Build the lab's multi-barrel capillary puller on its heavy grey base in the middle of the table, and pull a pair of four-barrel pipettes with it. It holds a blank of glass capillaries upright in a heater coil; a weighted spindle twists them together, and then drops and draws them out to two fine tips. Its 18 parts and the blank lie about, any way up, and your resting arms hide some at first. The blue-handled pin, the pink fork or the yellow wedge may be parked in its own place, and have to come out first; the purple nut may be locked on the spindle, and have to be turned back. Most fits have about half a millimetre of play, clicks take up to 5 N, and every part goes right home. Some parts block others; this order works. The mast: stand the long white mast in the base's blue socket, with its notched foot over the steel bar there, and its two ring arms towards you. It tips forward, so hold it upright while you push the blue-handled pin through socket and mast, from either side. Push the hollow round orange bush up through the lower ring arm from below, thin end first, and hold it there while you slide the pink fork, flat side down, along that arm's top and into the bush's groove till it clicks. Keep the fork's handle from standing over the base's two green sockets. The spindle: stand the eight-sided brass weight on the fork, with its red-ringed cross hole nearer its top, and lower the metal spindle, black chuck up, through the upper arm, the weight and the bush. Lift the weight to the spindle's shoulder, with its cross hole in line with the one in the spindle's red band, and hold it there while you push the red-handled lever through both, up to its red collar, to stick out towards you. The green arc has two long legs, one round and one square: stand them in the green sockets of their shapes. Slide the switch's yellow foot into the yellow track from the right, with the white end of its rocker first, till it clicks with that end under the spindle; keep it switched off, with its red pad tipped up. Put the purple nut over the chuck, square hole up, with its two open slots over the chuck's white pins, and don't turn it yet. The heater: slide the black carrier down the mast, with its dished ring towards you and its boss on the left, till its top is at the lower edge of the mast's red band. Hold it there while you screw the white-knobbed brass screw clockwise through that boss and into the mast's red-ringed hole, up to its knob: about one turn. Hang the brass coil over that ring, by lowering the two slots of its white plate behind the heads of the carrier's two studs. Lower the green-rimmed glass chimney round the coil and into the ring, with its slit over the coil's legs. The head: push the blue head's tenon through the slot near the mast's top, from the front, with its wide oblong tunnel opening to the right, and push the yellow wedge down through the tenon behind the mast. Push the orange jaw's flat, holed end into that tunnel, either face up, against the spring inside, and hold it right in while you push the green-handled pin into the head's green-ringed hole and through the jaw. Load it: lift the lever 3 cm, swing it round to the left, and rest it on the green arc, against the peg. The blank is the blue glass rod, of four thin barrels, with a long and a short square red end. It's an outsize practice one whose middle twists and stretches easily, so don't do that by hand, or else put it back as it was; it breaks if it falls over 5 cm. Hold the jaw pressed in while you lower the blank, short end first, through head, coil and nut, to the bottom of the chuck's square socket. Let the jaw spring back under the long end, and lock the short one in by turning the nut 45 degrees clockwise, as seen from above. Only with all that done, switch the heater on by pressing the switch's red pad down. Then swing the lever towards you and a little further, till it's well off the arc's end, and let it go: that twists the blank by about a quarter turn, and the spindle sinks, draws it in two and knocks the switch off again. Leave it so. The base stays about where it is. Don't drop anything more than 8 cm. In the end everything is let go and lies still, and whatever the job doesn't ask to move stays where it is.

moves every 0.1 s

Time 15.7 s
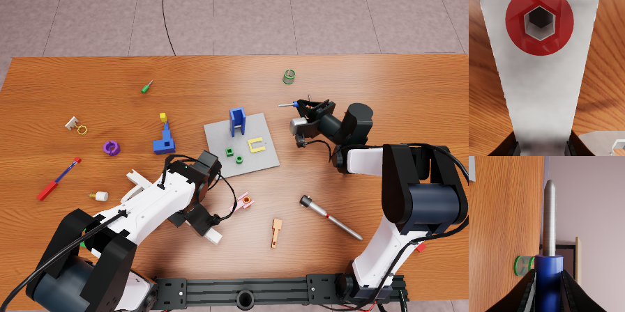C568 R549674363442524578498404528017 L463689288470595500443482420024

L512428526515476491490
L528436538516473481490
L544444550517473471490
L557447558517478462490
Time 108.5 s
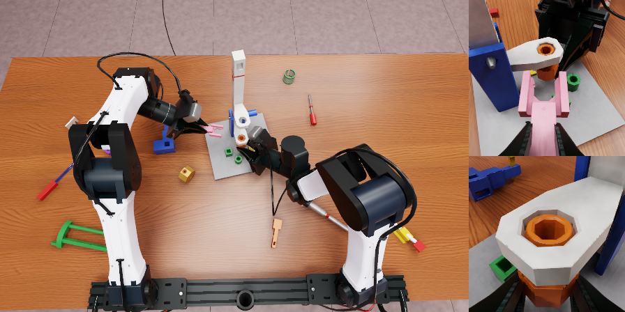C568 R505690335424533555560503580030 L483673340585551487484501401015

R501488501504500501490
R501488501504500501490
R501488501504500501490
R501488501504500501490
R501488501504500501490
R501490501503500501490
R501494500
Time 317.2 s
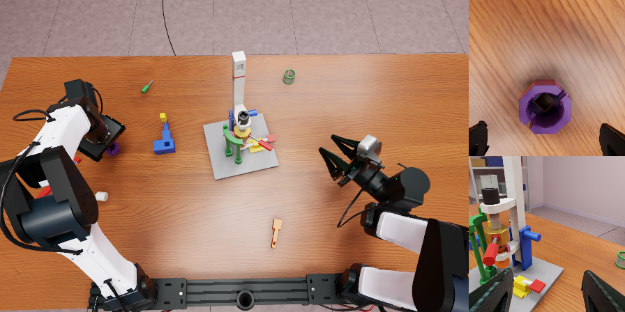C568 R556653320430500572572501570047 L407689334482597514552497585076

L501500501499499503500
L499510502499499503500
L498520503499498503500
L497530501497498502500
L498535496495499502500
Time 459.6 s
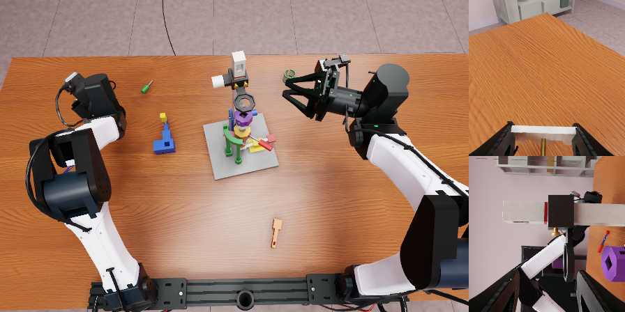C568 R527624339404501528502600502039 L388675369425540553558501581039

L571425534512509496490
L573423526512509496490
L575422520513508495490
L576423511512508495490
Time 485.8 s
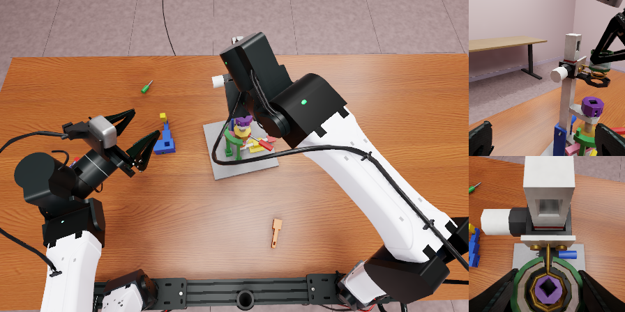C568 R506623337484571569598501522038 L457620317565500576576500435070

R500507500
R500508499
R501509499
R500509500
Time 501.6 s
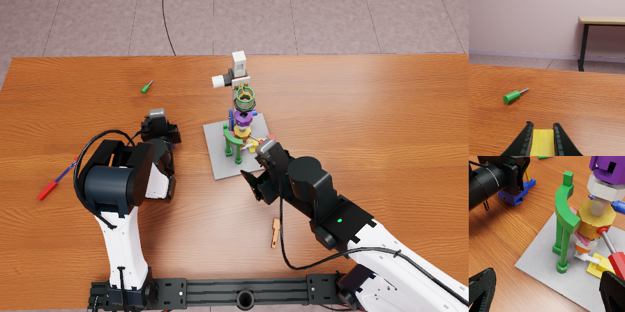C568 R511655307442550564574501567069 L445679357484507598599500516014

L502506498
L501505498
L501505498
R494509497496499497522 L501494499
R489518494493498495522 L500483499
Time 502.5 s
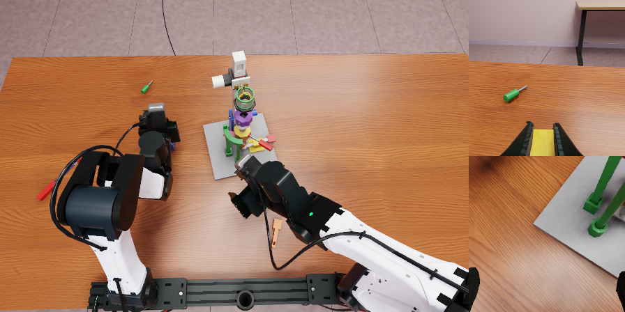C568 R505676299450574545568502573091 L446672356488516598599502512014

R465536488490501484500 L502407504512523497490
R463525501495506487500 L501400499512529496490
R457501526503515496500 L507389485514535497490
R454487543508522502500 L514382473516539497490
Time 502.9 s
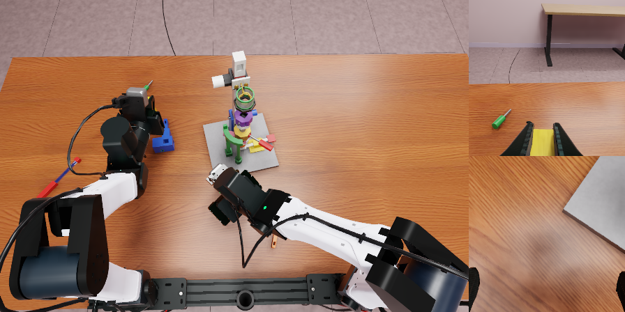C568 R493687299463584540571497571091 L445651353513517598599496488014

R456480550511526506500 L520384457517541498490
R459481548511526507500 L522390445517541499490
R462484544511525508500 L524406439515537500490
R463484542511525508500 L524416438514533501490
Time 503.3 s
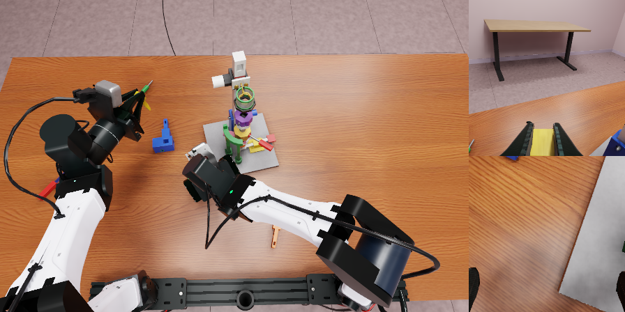C568 R480685314470578555585496552091 L449627338546509588589491455014

R459486543512526511500 L521432447513527502490
R455486544514528513500 L516442455513521503490
R449491536516527512500 L510457471511514503490
R443493528519525511500 L504466483509508503490
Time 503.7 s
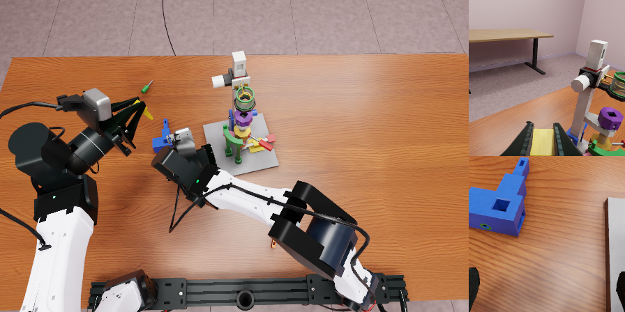C568 R464684327478567571595500530091 L454618327563504578578493438014

R445496513519519508500 L500471491508504503490
R451499503518515504500 L497471494508501503490
R469502504514511502500 L496470495509500503490
R482504509511508501500 L496470496509500503490
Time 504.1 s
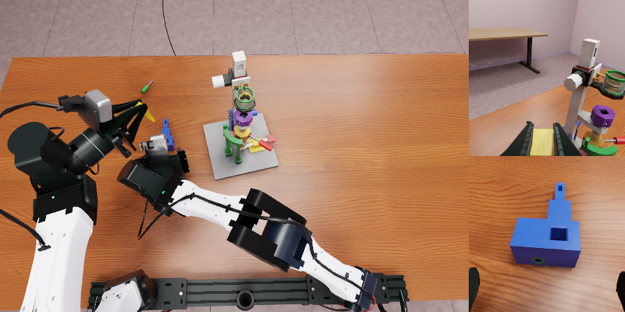C568 R448689329483556581598500520091 L455618326565505576576492436014

R493500509507506501500 L495471496509500503490
R496494507506505502500 L495470496509499503490
R496489505505504502500 L495471496509499503490
R496489504504503502500 L495471496509499503490
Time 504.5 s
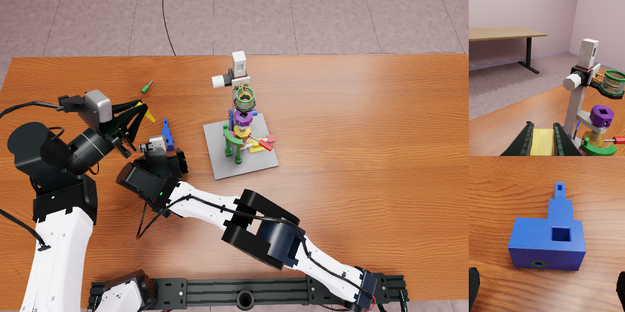C568 R448690330485554583598499518091 L455618326565505576576492435014

R496490503504503502500 L495471496509499503490
R497492503503503502500 L495471496509499503490
R497492503503503502500 L495471496509499503490
R496492502503503502500 L495471496509499503490
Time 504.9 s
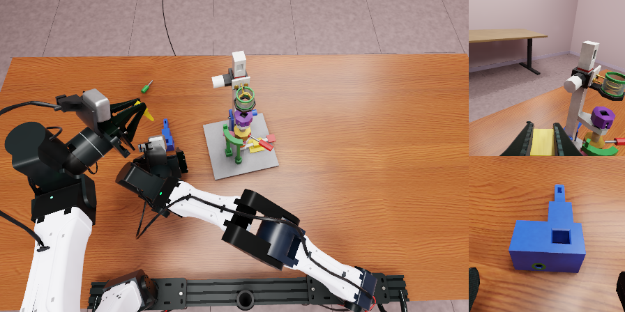C568 R448690330485553583598499518091 L455616326565504576576494436014

R496492502503502502500 L497475496508500502490
R497493503503502502500 L498484498505500501490
R497493502503502501500 L499494499
R497494502503502501500 L499498500
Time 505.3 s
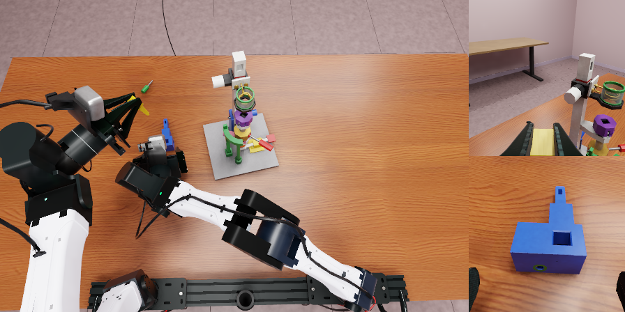C568 R447689330485553583598500517091 L454611325565500576576499435014

R497494502503502501500 L499498500
R497494502503502501500 L499498500
R497494502503502501500 L499498500
R498494502503502501500 L499498500
R497494502502502501500 L499498500
R497496501 L499498500
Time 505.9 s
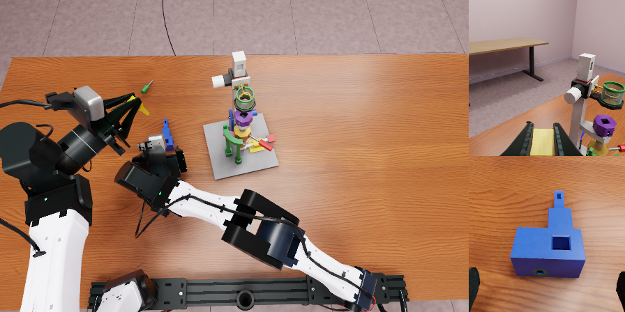C568 R447688331486552584599500516091 L454611325565500576576499435014

R498497500 L499498500
L499498500
hold
hold
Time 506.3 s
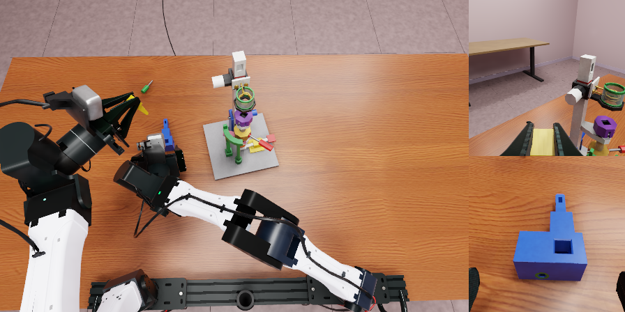C568 R447688331486551585599501516091 L454610325564500577577499436014

hold
hold
hold
hold
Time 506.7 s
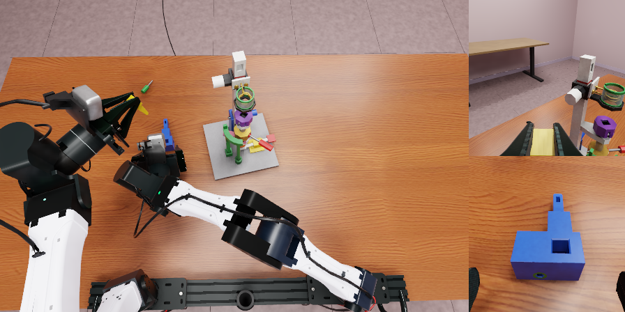C568 R447688331487551585599501515091 L454610325564500577577499436014

hold
R499502504498500499500
R498505507495500499500
R496507510493499499500
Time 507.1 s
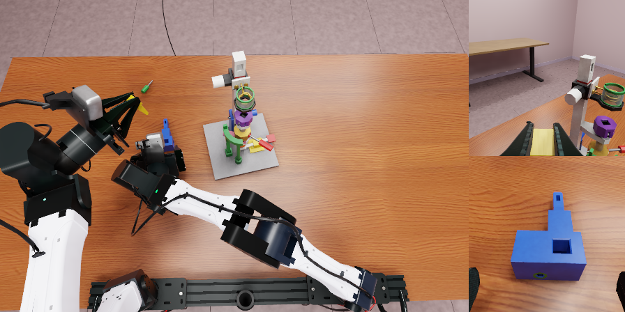C568 R447688331489553584599498515091 L454610325564500577577499436014

R496509513491498500500
R496510516491498501500
R496512516491498502500
R496516515493498502500
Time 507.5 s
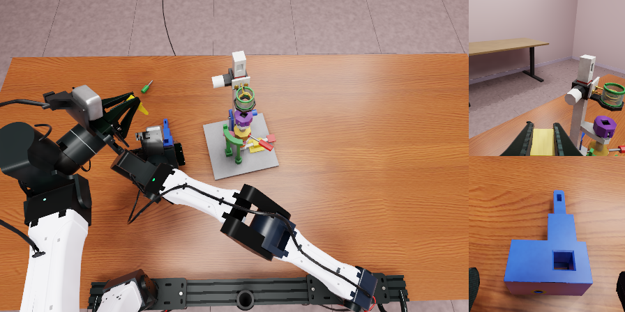C568 R446691336490559580599498515091 L454610325564500577577499436014

R495519513495498502500
R497516508496498501500
R499510504497498501500
R499504502497498501500
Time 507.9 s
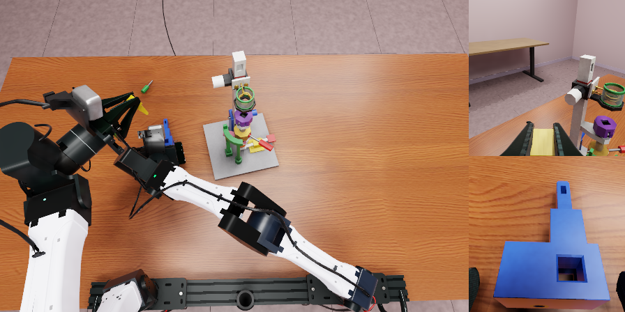C568 R445695338489561579599498515091 L454610325564500577577499436014

R499500502
R499500502
R499500502
R499500502
R499500502
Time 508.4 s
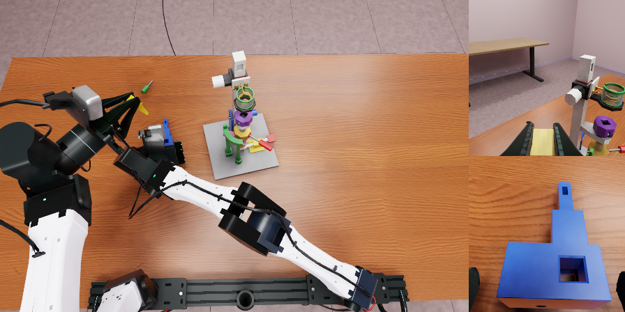C568 R445695338489561578599499515091 L454610325564500577577499436014

R500501502
R500502502
R500501502
hold
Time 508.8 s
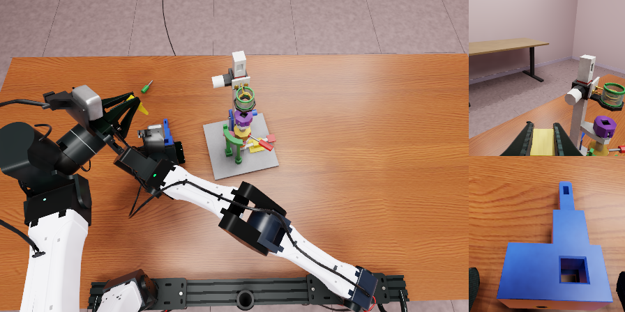C568 R445695338488562578599499515091 L454610325564500577577499436014

hold
hold
hold
hold
hold
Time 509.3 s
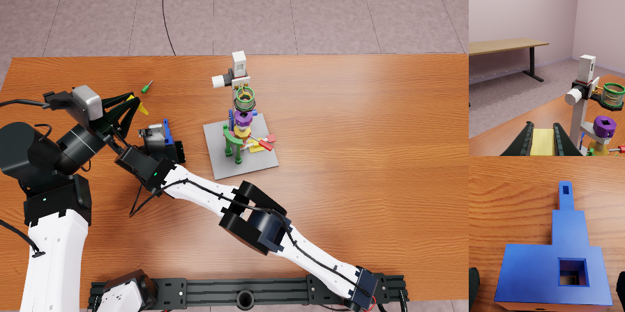C568 R445696339488562577599500516091 L454610325564500577577499436014

hold
hold
hold
R500499500501500500460
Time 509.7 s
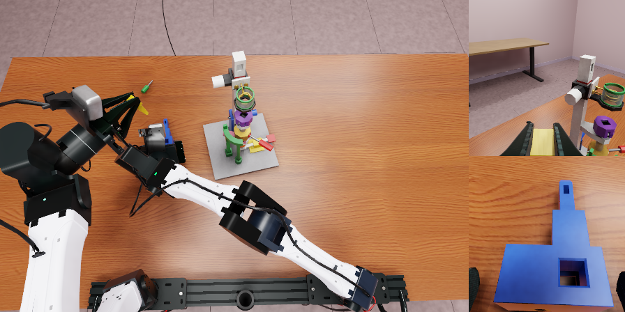C568 R445696339488563577599500516080 L454610325564500577577499436014

R500499500501500500460
R500499500501500500460
R500499500501500500460
R500499500501500500460
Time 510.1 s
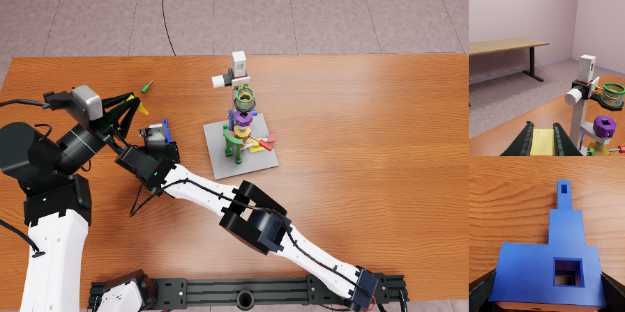C568 R445696339488563577599500516060 L454610325564500577576499436014

R500499500501500500460
hold
hold
hold
hold
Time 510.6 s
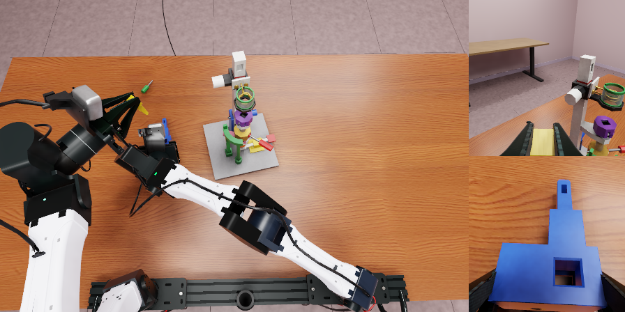C568 R445695339487562577599500516060 L454610325564500577577499436014

R502501499
R502501499
R502501499
hold
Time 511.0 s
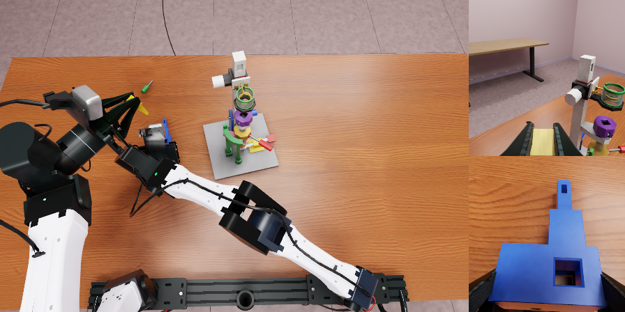C568 R445696339487562577599500516060 L454610325564500577577499436014

hold
hold
hold
hold
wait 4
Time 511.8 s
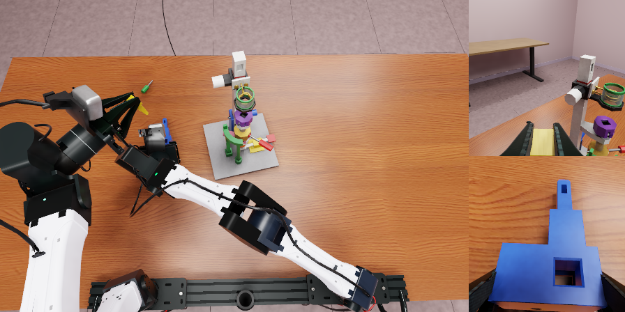C568 R445696339487562578599500516060 L454610325564500577577499436014

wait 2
R501489499
R500479499
R504468496499500499490
R504457494499500500490
R514458484498500498490
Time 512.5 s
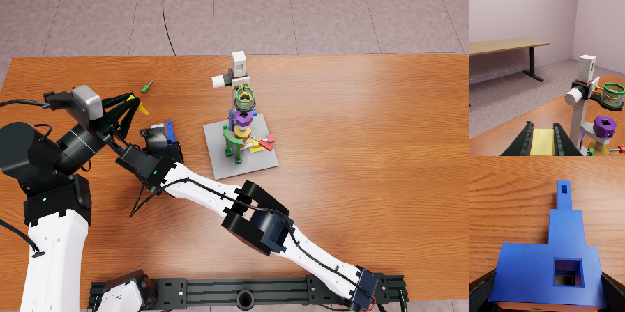C568 R450693336493566575598492516060 L454610325564500577576499436014

R523461476498499497490
R536470467497500495490
R542480462496500493490
R540487462496500494490
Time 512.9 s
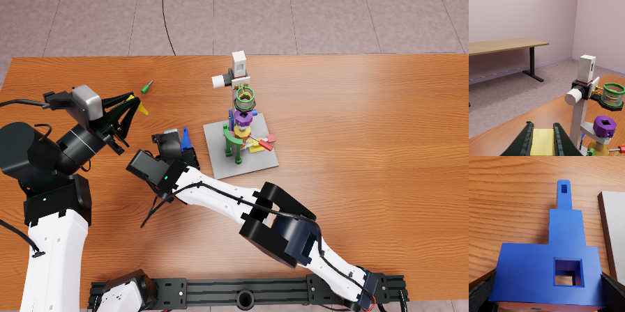C568 R465688326500571570597483517060 L454610325564500577576499436014

R536489467497500495490
R530489474498500497490
R525488479499500498490
R521488481500500498490
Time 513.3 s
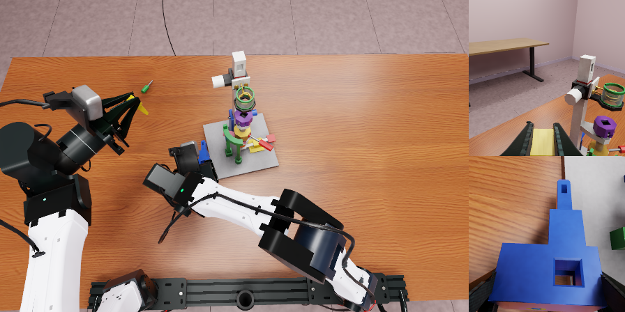C568 R478688317506574567595476518060 L454610325564500577576499436014

R519490482500500498490
R516488485
R513485488501500500490
R502471496503500504490
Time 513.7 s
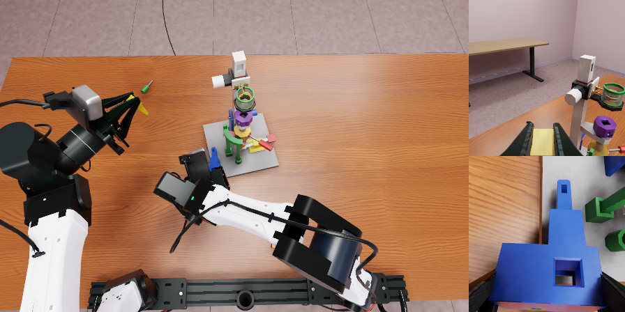C568 R485688312509575565594472520060 L454610325564500577577499436014

R491459503505499508490
R483445508507499511490
R479435511508498512490
R476423515510497515490
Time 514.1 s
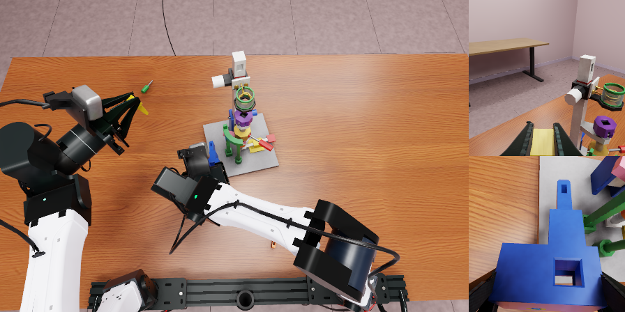C568 R483676313503573568596478519060 L454610325564500577577499436014

R475412516512497517490
R479403514513496517490
R484398514513497517490
R492397511513497517490
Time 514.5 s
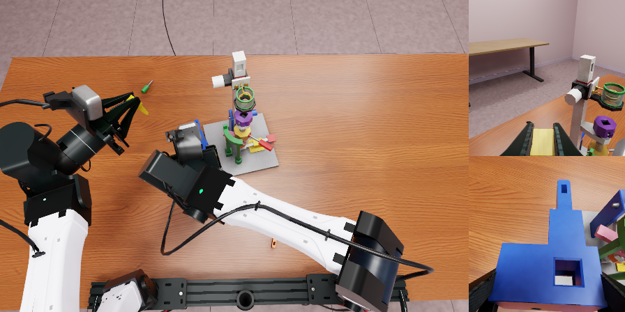C568 R477652316489565575597491522060 L454610325564500577576499436014

R497398510513498517490
R504400507513498516490
R507403505513498515490
R514402502513498515490
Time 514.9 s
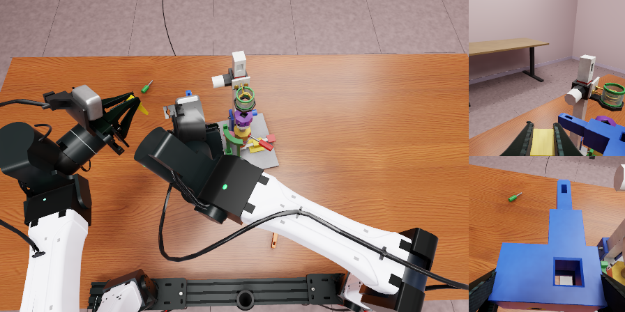C568 R478626317479554581597502524060 L454610325564500577576499436014

R518399499514499515490
R528405494513499514490
R535412489512499513490
R548450482506500504490
